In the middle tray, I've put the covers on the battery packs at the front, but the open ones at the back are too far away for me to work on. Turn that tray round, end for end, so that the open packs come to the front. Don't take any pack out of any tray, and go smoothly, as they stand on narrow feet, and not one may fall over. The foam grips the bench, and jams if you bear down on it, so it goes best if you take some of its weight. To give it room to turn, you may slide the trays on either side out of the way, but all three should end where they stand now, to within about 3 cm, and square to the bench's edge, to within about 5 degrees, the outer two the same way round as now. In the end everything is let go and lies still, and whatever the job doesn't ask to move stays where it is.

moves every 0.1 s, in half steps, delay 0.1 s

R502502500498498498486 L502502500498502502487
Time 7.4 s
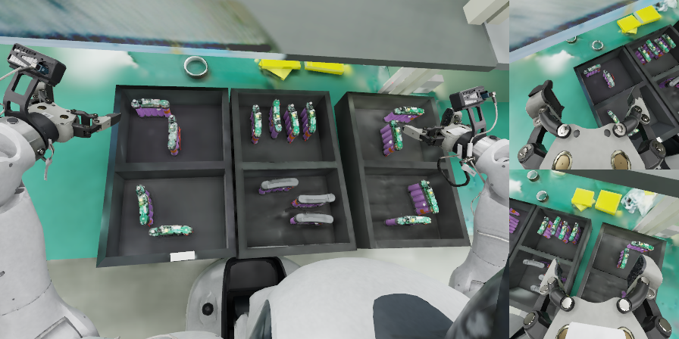C571 R635643331472560575594500535121e661654223 L442635325529556577593501464121e442639210

R504502498498496496486 L502504498498504504487
R516508497495486490479e552456493 L508510496493512510478e469460488
R524512495489478485486e573434492 L514518493487520515485e457440488
R544524492483474477479 L519530489483526521478
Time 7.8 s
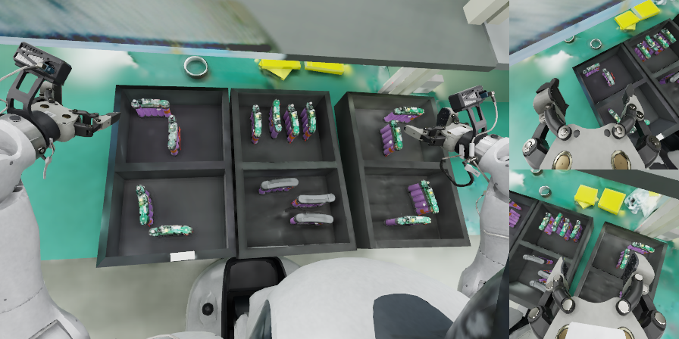C571 R636643331469563571591498542100e666650222 L444636325531560574591504458101e439635210

R549526491483472475485 L523534487481528521485
R552522493485472475478e560418501 L527534489483528521479e464432506
R552520493485472475485e562404499 L525530489483528523486e463424508
R557526491483472473479 L525536485481528525479
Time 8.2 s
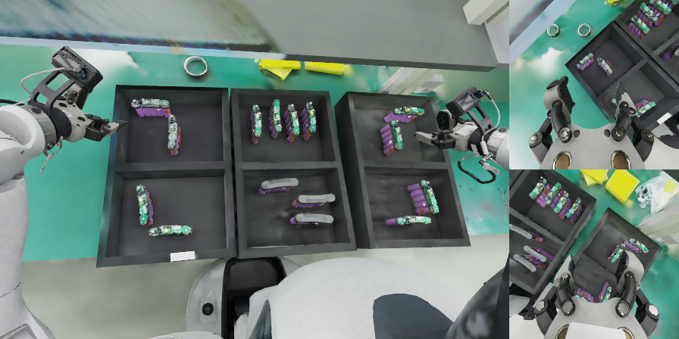C571 R643648329466575557579490561074e677636223 L449642323535572560579511440075e432623211

R553526491483472475486 L525534487483528523485
R552522493485472477491e535406512 L525530489483528521491e482438527
R552522493485472477500e531406514 L525530489483526523500e488448533
R561524489483472473500 L523528489483526523500
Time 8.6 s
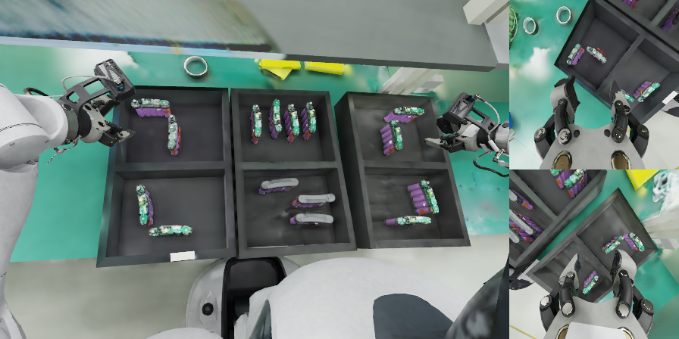C571 R652654327467585541561486578057e685621226 L455649320532585542564514424058e428613216

R555518491485472475500 L527528489483528523500
R546514497487472479500 L530526494485530521500e509504549
R542518498487470479500e502462530 L532526494485530519500e509498547
R536520496487482475500e511420519 L527526491485528521500
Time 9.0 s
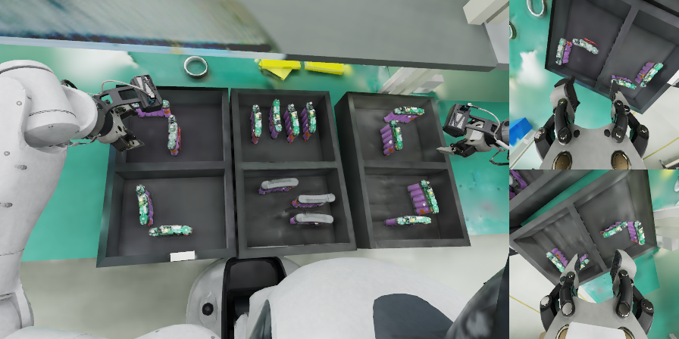C571 R662659325476594524541487590057e686615231 L460656317524594525545512411058e429612224

R538508492493490480500 L518514497491516512500
R532498496497496488500e510430499 L510502503
R516496499e506450498 Le494480500
R510492503e504468498 Le494480498
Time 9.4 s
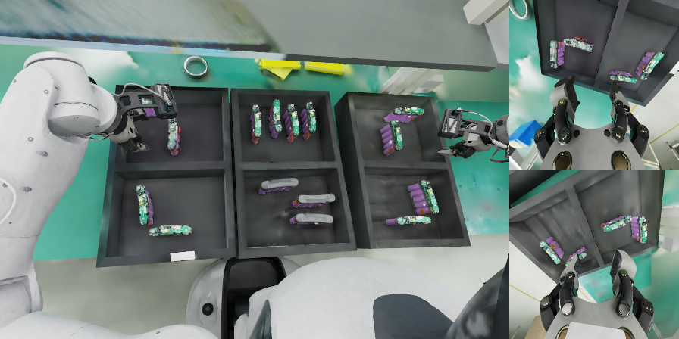C571 R665662324483597518533488594057e687606233 L463658316520596518535510407058e430612230

R512490503 L494500500
R506494502
hold
hold
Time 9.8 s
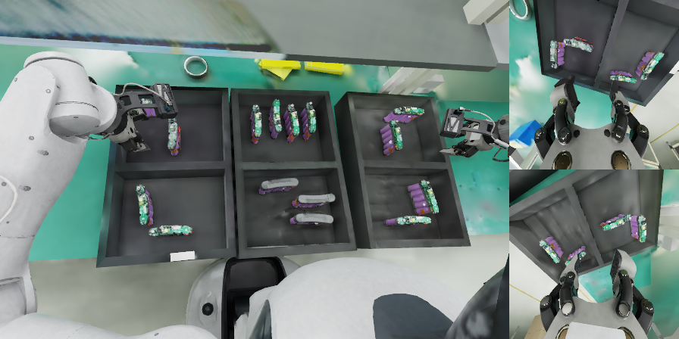C571 R666661324484597519533487593057e687603233 L463658316520596518535510407058e430610230

hold
hold
hold
hold
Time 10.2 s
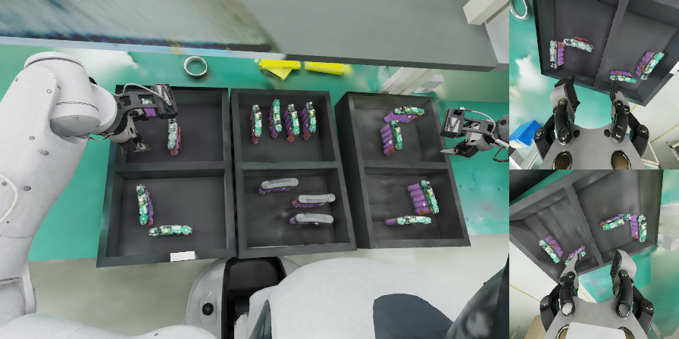C571 R666661324484597519533487593057e687602233 L463658316520596518535510407058e429610229

hold
R502508500 L500508500
R502514500 L502514500
R508538498 L506542496
R514560497 L510566495e498500492
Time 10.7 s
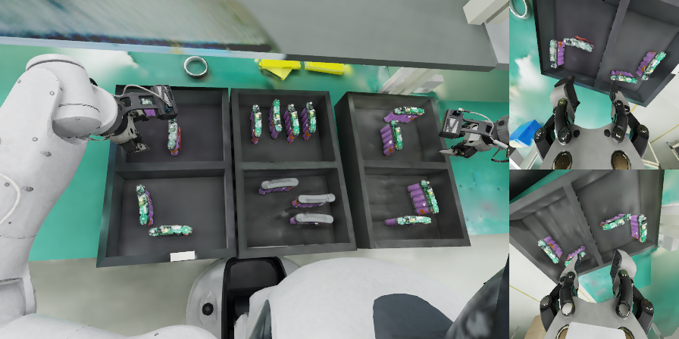C571 R667663324484597520533486593057e687603233 L463660317519596519535511407058e429610229

R513548491 L511552491e496488494
R513548491494494496500 L505550490496506504500
R514558497494490494500 L506558496496510508500
R510548497494490496500 L510556493494508506500
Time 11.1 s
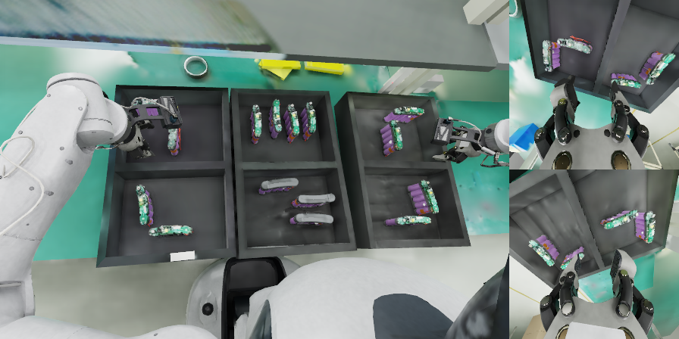C571 R670674323486597518531487594057e687602233 L464671316518597518533511406058e430610229

R510542503492484494500 L513556491492510508500
R514550505491478487500 L510564493489516511500e514514529
R518544503493480486500 L512556493490514507500e511504527
R518542501493482488500 L508550494491514510500
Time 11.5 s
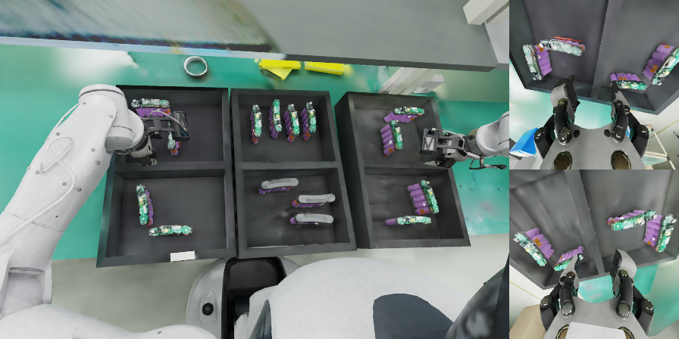C571 R672686322490599510519492598057e685596241 L466685314513599509523506403058e432615234

R510544503493482490500 L506550498493514512500
R510548497489484489500 L512554495491514510500
R502532498492490494500 L506534494494508506500
R504526498494492494500 L506526496496506504500e505490518
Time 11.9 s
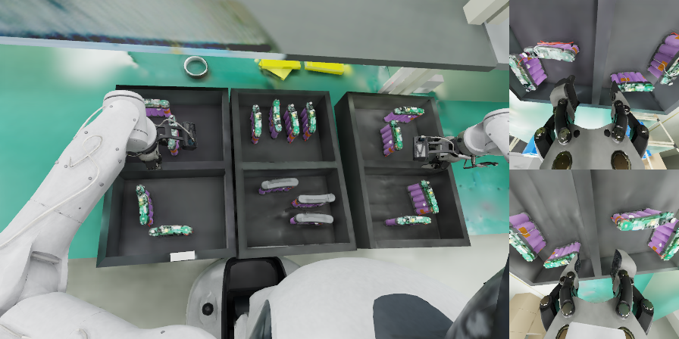C571 R674693322494600505509495599057e682594247 L467693314507600505516503401058e435617238

R504524500496490494500 L504524500496508506500e505486520
R504526498496490494500e482488529 L500524496496508506500
R500522500496494496500e482482529 L504518498496506504500
R504512502496494496500 L504516498496504504500
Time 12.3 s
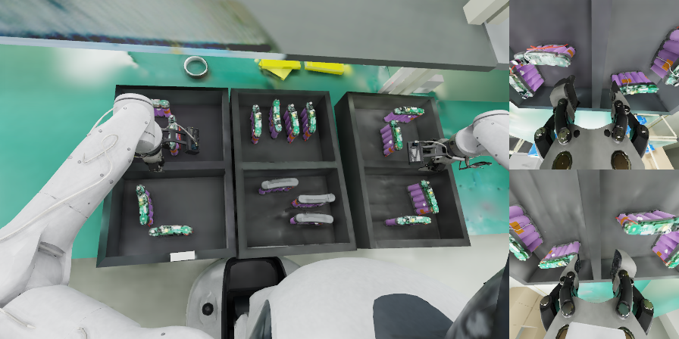C571 R675698322498600502503498600057e680594252 L467697314504600502511501401058e436616241

R502510506498494498500 L504514498
R502512500498496496500 L504512498498504502500
R500514498498496496500e483486521 L504512498498506502500e503488512
R498514500498494498500e480482527 L504512500498506502500
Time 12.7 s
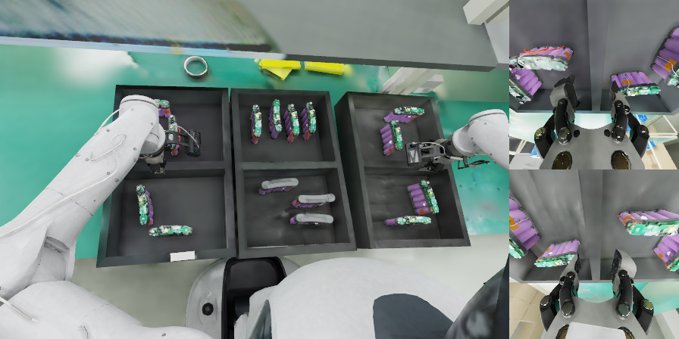C571 R676700322499600501501499600057e677593255 L468700313502600500509500400058e437616242

R502506502498494496500 L502508500
R502502506 L502506498
R500500504
hold
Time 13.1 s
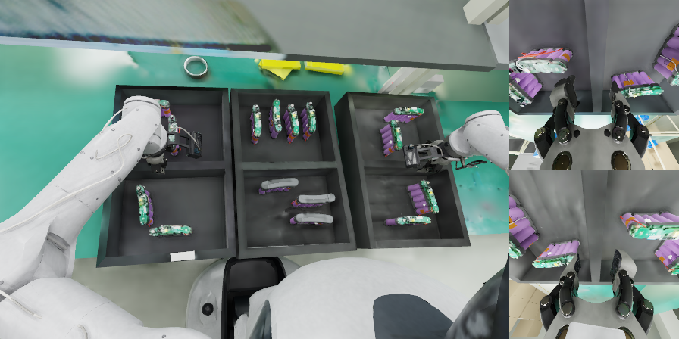C571 R676701322501600500498500600057e675591258 L468701313501600499507499400058e437615244

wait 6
Le497472512
Le497444524
L492494504e498430530
L494494504e504428532
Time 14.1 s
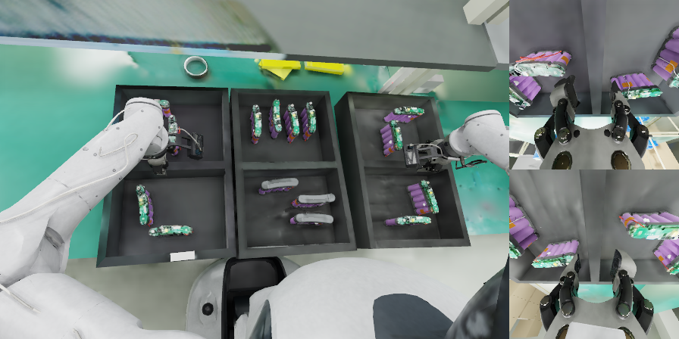C571 R676701322501600500498500600057e675591258 L468702313501600498507498400058e437610246

L498492508e510424535
L499488514e516418537
L497484518506496498500e522410541
L493488514e531400548
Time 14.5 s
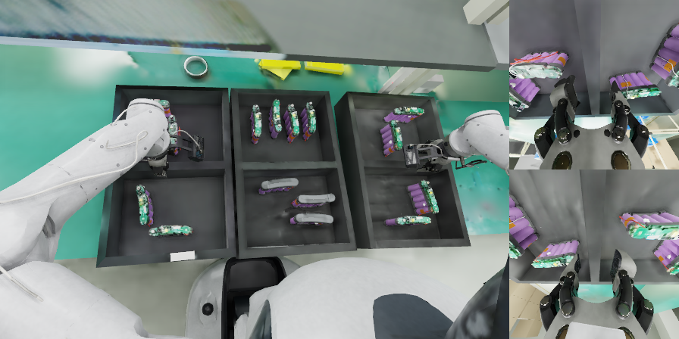C571 R676701322501600500498500600057e675591258 L469703312501600497506497400058e438601251

L490492507e543390554
L484492507e555378561
L477490509504496502500e568368568
L469486510504496504500e582360573
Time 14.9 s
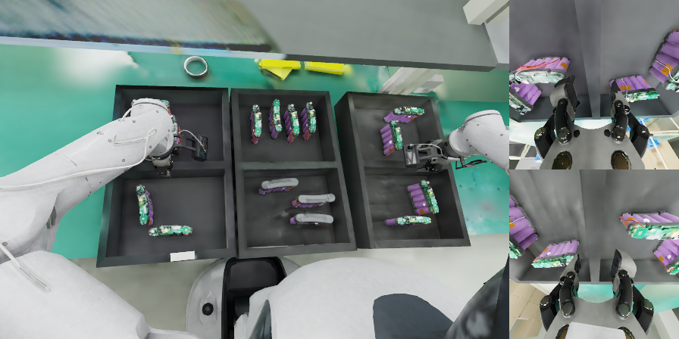C571 R676701322501600500498500600057e675591258 L472704312502600497505497400058e441596255

L461484512506494504500e596354575
L451480515506494506500e600356572
L443476517508492506500e591364563
L433472520510492509500e583374553
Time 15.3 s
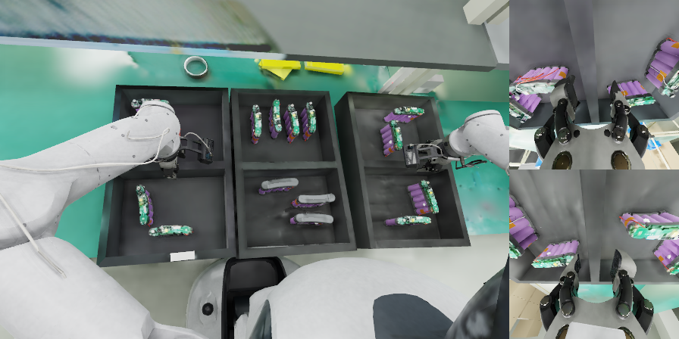C571 R676701322501600500498500600057e675591258 L477705310505600495503494400058e445591260

L427470524509490511500e572386542
L422466528511490511500e562396534
L420466530511490511500e553408525
L422464530511490511500
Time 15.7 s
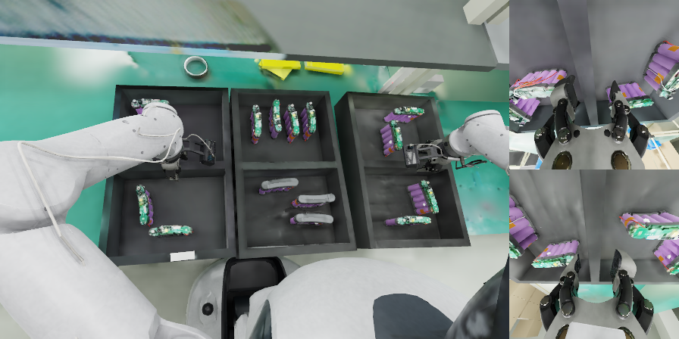C571 R676701322501600500498500600057e675591258 L478706309505600494503493400058e450586264

L424464530512490509500
L441470525512490505500e528442508
L453478519508492504500e531446512
L449476519508494506500
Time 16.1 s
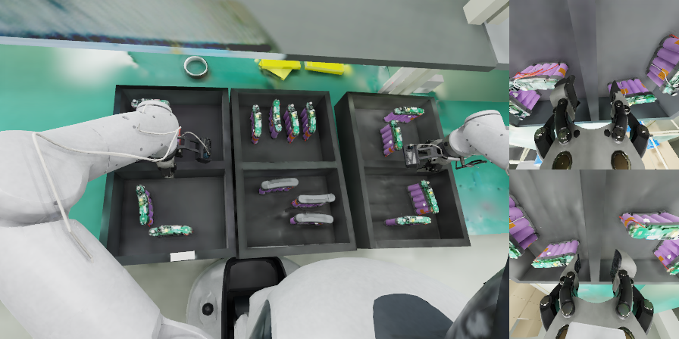C571 R676701322501600500498500600057e675591258 L474705310503600495504495400058e452581265

L445472523510492505500
L447472523510492505500
L459480518508494504500
L470490506504496504500
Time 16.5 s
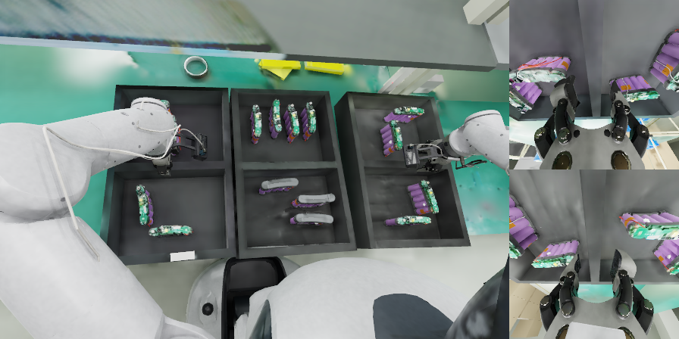C571 R676701322501600500498500600057e675591258 L471703313502600498506498400058e454578266

L478496499
L488498499
L494498500
L496500500
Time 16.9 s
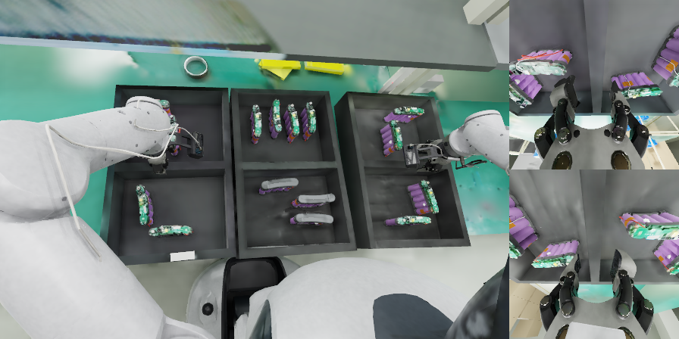C571 R676701322501600500498500600057e675591258 L468702313501600499507499400058e454576266

hold
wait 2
R500504500 L500504500
R500510500 L500508498
R500524500 L500524498
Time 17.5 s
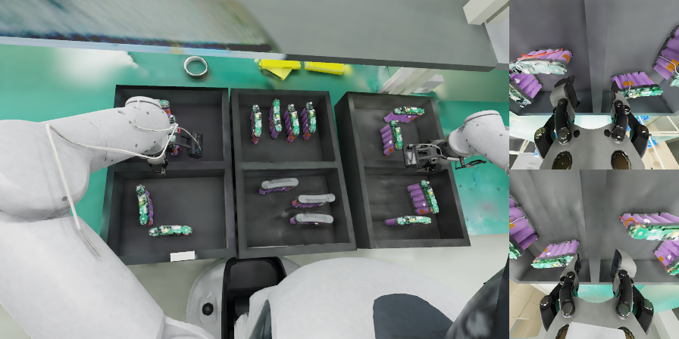C571 R676702322501600500498500600057e674591259 L468702313501600499508499400058e455577266

R502534500e481504525 L502536496
R500540498e476506529 L502542496498502500495
R504540498 L502544498498502500495
R502540500498500500494 L500544500500500500489
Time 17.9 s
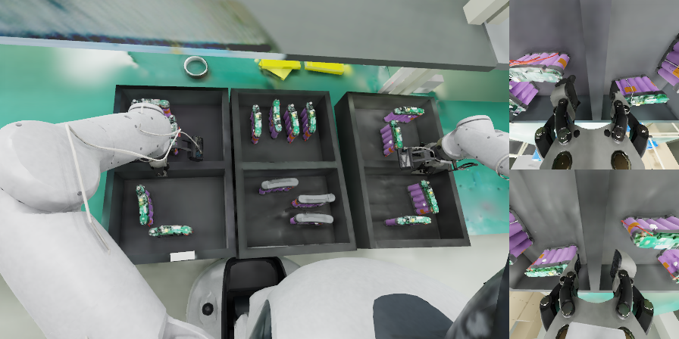C571 R676709322501600500498500600057e672593262 L468709313501600499507499400055e456581268

R502540498500500500494 L500542498500500500491
R502534500500500500495 L500536496500500500493
R500530500 L500532498
R500518502 L500520498
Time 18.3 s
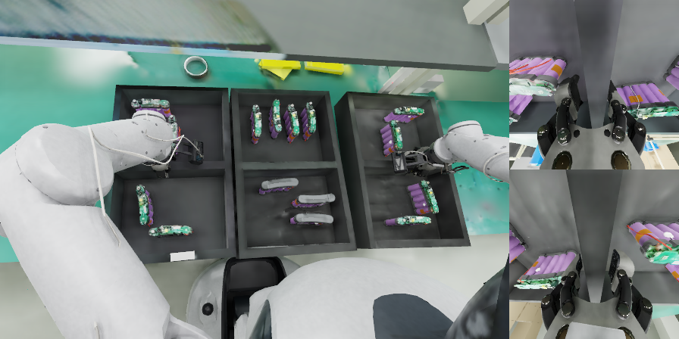C571 R676716322501600500498500600051e670597265 L468716313501600499508499400045e457586270

R500510502 L500512500
R500502502502502500460e489494511 L500504502500500500460
R500500504502502500460e487490511 L500502500500500500460
R502496502500500500462 L500500506502500500468
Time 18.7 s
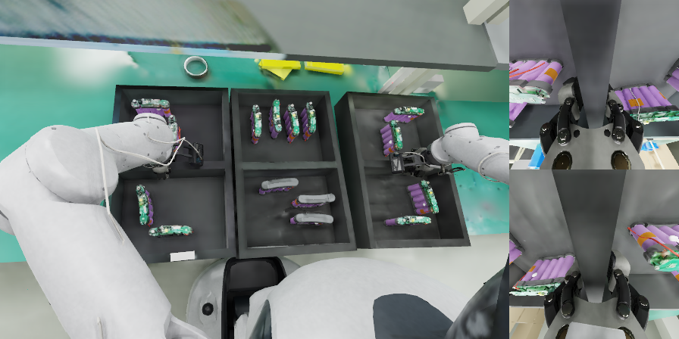C571 R676718321501600500498500600033e668598266 L468718312501600498507498400031e458588270

R500496506500500500473 L500496508502500500472
R500496506500500500473 L500494506502500500472
R500496506502500500473 L500494506502500500472
R501492510 L499492512
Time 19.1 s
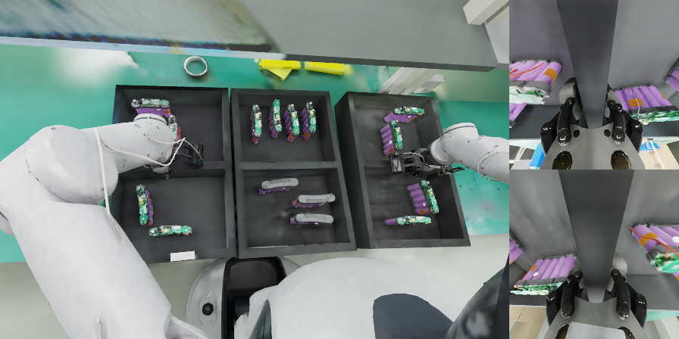C571 R676718321501600499498501600028e667598267 L468718312501600498507498400029e458588270

R501490512 L499490516504500500490
R501488518504500500490 L499486520
R503484522e489486509 L497482526506500500490
R503480524506500500490e489484509 L497478526506500500490
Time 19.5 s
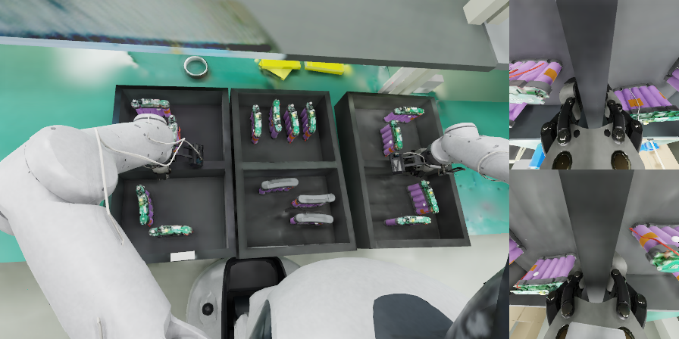C571 R676718321500600499498501600028e667597267 L468718312501600498507498400029e458588270

R505476524506500498490 L495476526506500500490
R505474520 L497474522
R501476514 L497472520
R503474510 L495470518
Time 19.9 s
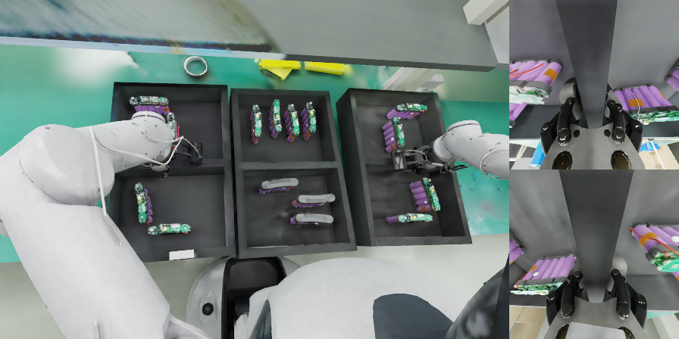C571 R676716323501600501498499600028e666595268 L468716313501600499507499400029e457587270

R507472510 L491468520
R515472511 L479470519
R519472511 L471472518
R525478511e496486502 L455476518
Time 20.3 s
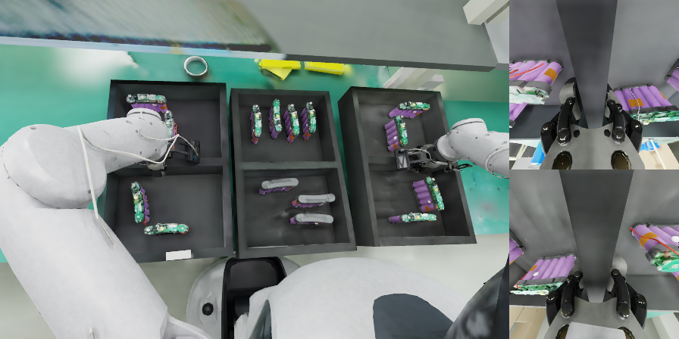C571 R678713323501600501498499600028e667593267 L465713313501600499507499400029e455584268

R529480512e494490506 L443478519
R531484516 L429482520506498502490
R529484520 L421484520506498502490
R519488517 L449486519
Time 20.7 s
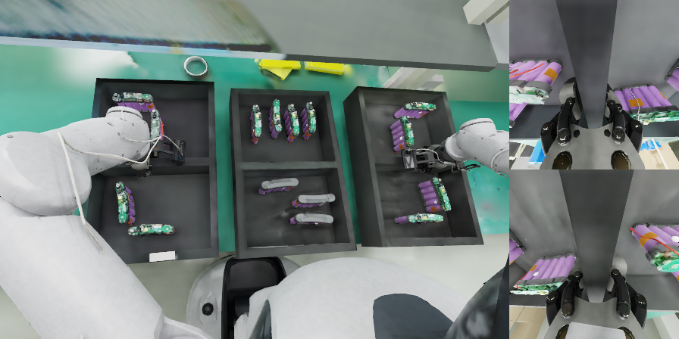C571 R682711323500600501498499600028e667593267 L454711312501600499507499400029e452584266

R520492509 L447488515
R522492507 L441490513
R520492509502498500490 L443490513
R523492511 L433490514
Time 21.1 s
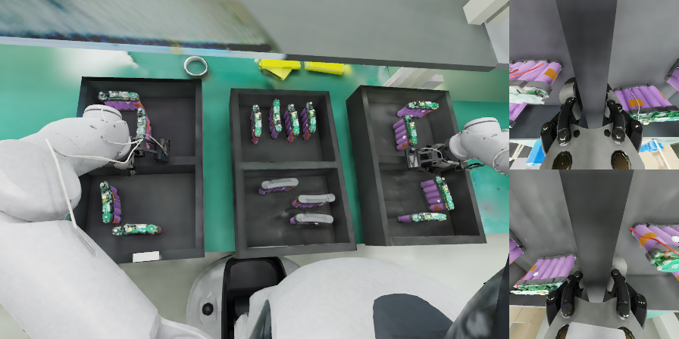C571 R685711323500600501497499600028e667594268 L444711312502600499507499400029e449585263

R526492509e489502509 L435490514
R524490509e489498509 L445490515
R525490511 L435490512
R523490513 L433490512
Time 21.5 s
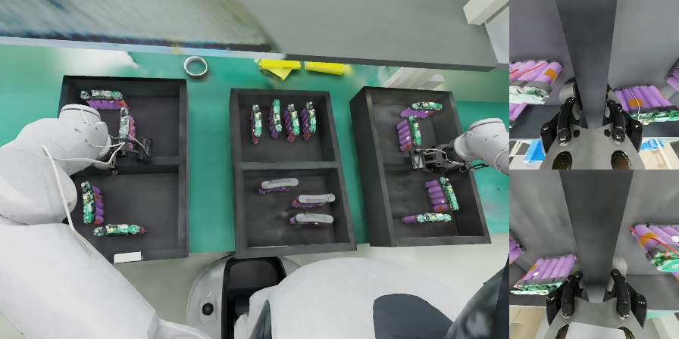C571 R689711323500600501497499600028e666595269 L433711312501600499507499400029e447588262

R519490513 L447488513
R523490511 L441488513
R525492511 L443490513504502502490
R529492512 L445490515
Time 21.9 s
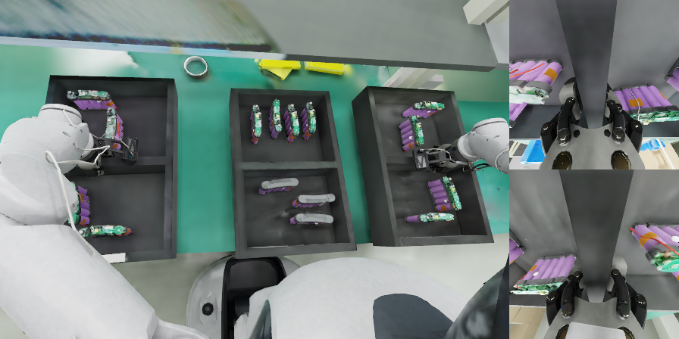C571 R692711323499600501497499600028e665596269 L424711311502600499506499400029e446591261

R530494510 L447490513
R519500511 L467498514
R515506511 L479504513
R509506511 L487506513
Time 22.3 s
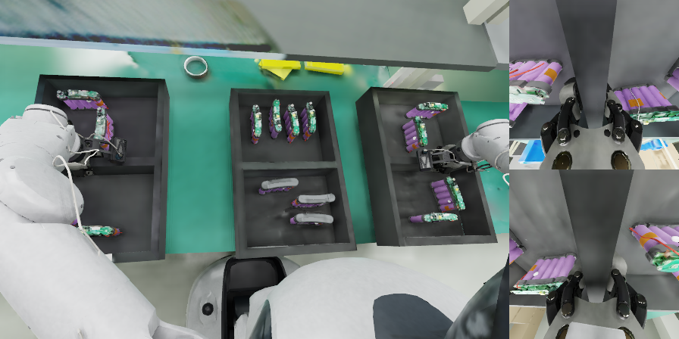C571 R696712323500600501497499600028e665599269 L416712311501600500506499400029e446595262

R503506512 L493502518e511512511
R503504514 L493502520e513512511
R503504514 L491502518
R503504510 L487502511
